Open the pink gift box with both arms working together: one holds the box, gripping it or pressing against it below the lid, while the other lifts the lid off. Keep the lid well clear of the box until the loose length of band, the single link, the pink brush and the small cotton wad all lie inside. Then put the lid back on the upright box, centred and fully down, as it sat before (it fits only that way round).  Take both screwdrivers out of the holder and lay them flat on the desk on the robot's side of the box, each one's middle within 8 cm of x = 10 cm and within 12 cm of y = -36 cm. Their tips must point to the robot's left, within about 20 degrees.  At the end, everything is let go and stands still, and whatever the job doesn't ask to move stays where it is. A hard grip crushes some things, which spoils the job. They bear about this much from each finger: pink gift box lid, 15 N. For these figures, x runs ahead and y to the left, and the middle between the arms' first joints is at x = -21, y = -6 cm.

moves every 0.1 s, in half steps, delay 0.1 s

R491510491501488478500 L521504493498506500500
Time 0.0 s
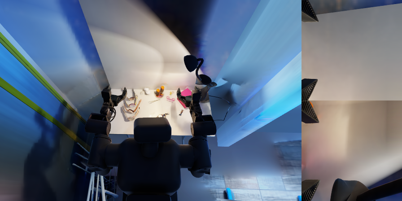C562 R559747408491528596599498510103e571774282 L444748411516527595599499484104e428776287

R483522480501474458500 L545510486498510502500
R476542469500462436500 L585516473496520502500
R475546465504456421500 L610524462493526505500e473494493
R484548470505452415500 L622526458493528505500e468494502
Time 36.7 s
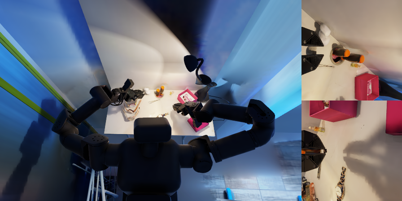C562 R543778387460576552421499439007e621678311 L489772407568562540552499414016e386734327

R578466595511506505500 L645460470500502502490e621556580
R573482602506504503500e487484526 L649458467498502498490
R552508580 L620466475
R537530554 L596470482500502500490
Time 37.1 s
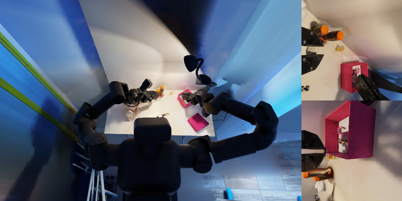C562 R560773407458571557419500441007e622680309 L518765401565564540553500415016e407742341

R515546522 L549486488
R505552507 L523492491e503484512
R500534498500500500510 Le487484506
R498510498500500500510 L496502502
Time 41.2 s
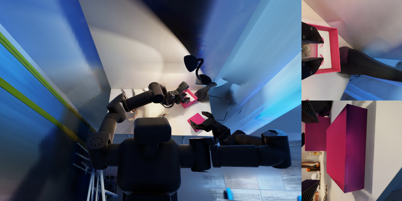C562 R575786369453556568418500443104e626679283 L567779403562568539553500415030e449737354

R485524522 L456428487
R495518511 L442460491
R502520500 L411480483e415502499
R504520498 L392476475e396504491
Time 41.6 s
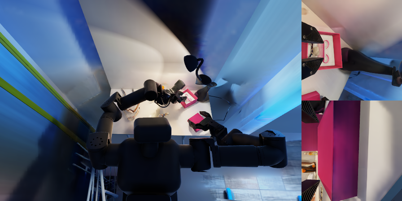C562 R574792372453556568418500443104e628686284 L555768398563567538553499415030e438736354

R502514498500500500495 L379474481504498500500
R500504500500500500495 L378476479504496498500
R500500500500500500495 L378480479505492493500
R500500500500500500492 L377480481507490491500
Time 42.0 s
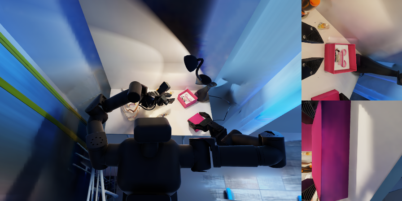C562 R574793371453556568418500443101e628687285 L534763393564565541554500416030e419737349

R500500502500500500495 L375486482507490491500
R500500502500500500495 L375486483509488489500e379510402
R500500500500500500506 L373488486509488489500e381498384
L374492480507488489500
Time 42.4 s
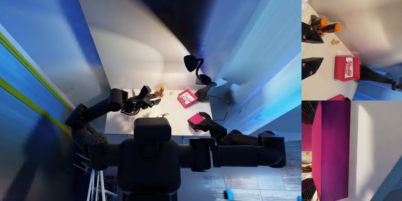C562 R574793371453556568418500443100e628687285 L507758389567555550560500420030e392737331

L395498485505488493500
L418506486503490496500
L455506494
L479510497
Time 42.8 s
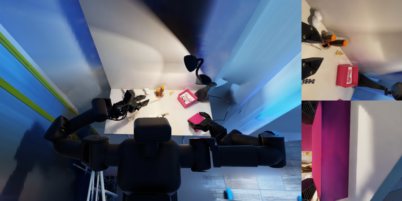C562 R574793371453556568418500443100e628687285 L491757387566550556565500424030e376731314

hold
hold
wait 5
R501472506
R501442512
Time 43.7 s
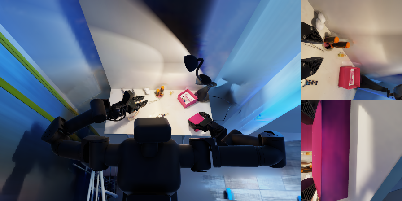C562 R574792371453556568418499443100e628685284 L491757387566550556565500424030e375730312

R506418546
R509414573
R500418595506498499500
R489428602506498499500
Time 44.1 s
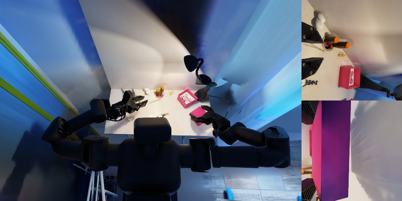C562 R576778383453557567418499443100e626681285 L491757387566550556565500424030e375730312

R467452607
R447470609
R446484587
R455484572
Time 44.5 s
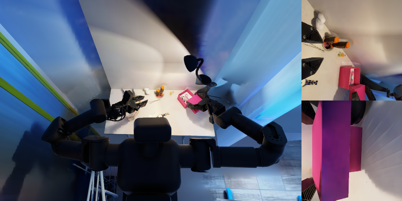C562 R568773402453557567418500443100e628693289 L491757387566550556565500424030e375730312

R475488541
R488484520
R501492506
R502496504
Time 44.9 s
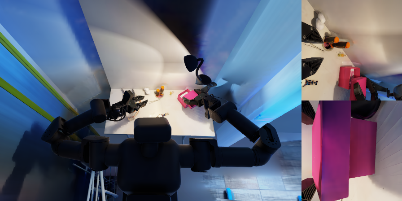C562 R565772407452556568418500443100e629704292 L491757387566550556565500424030e375730312

R502496504
R500496504
R500496502
hold
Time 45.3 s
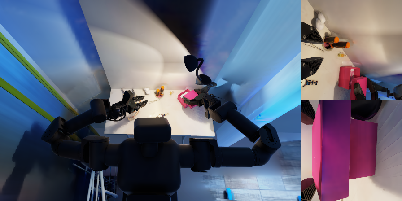C562 R565772407453556568418500443100e629705292 L491757387566550556565500424030e375730312

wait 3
R491496521501500506500
R481494541504500514500
R479494545504500516500
R486502536503500512500
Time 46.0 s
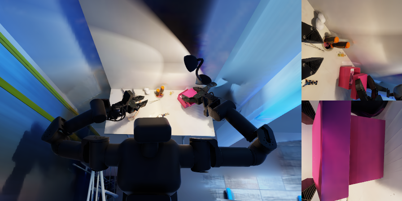C562 R563771412449552569418496443100e628711294 L491757387566550556565500424030e375730312

R491508523503502506500
R491518509
R488516503
R484508502
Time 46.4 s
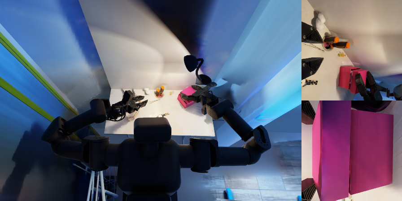C562 R560773416448549570418494443100e626719296 L491757387566550556565500424030e375730312

R486508502498500496500
R486512500497498494500
R488514501497498490500
R492518499496500486500
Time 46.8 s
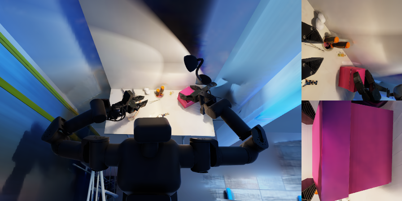C562 R559775417450552569418496443100e625722298 L491757387566550556565500424030e375730312

R492520499499500492500
R494524499
R498532496
R500534496
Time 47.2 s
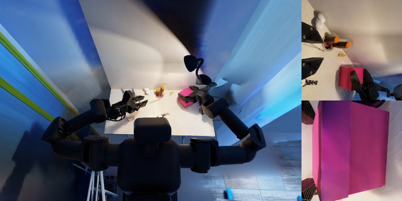C562 R559779417453555569418500443100e624724299 L491757387566550556565500424030e375730312

R498524496498500498514
R498512496
R498504498
R498502498
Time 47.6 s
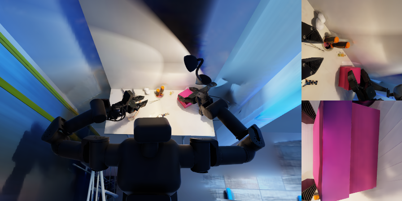C562 R559782417453555569418500443102e624725299 L491757387566550556565500424030e375730312

R498502498
R498504496
R498504496
hold
hold
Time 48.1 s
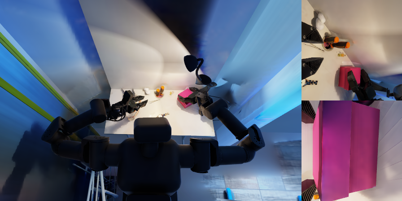C562 R558782417453556569418500443103e624725300 L491757387566550556565500424030e375730312

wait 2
R500482502
R498464502
R496448502
R496446499
R464466484500508500480
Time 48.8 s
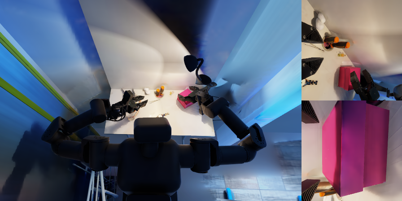C562 R557776416453556568418500443103e624724300 L491757387566550556565500424030e375730312

R432486472498516498480
R386498460496520499460
R366498460496524499467
R365498481496518502476
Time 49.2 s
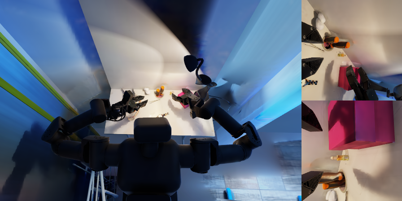C562 R544775411467559573409501458072e620730305 L491757387566550556565500424030e375730312

R384500507498514502490
R435500510500508502500
R472498502
R500498504
